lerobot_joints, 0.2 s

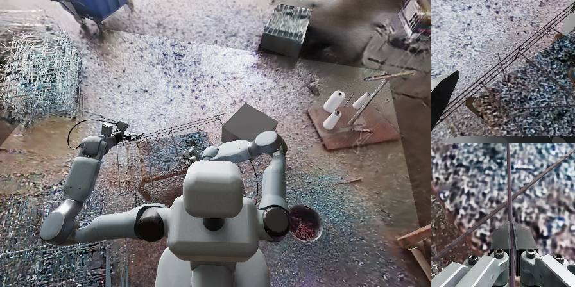R joints -155 -83 84 84 96 -13 8, 473 202 267, 23 59 -77, 94 -35 2, 4. L joints 106 -10 -76 -98 -67 36 26, 541 451 522, 74 -31 -60, -38 -92 0, 101. Camera -199 -10 1586, 53 1 -85, 3 -100 0
{"right_j1.pos": -155.1, "right_j2.pos": -83.0, "right_j3.pos": 84.1, "right_j4.pos": 84.5, "right_j5.pos": 95.8, "right_j6.pos": -13.4, "right_j7.pos": 7.6, "right_grip.pos": 4, "left_j1.pos": 105.9, "left_j2.pos": -10.1, "left_j3.pos": -76.1, "left_j4.pos": -98.3, "left_j5.pos": -66.9, "left_j6.pos": 36.2, "left_j7.pos": 26.3, "left_grip.pos": 100}

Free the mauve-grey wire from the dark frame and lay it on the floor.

{"right_j1.pos": -154.3, "right_j2.pos": -86.3, "right_j3.pos": 82.6, "right_j4.pos": 79.6, "right_j5.pos": 90.8, "right_j6.pos": -13.1, "right_j7.pos": -2.5, "right_grip.pos": 0, "left_j1.pos": 105.9, "left_j2.pos": -10.1, "left_j3.pos": -76.1, "left_j4.pos": -98.3, "left_j5.pos": -66.9, "left_j6.pos": 36.2, "left_j7.pos": 26.3, "left_grip.pos": 100}
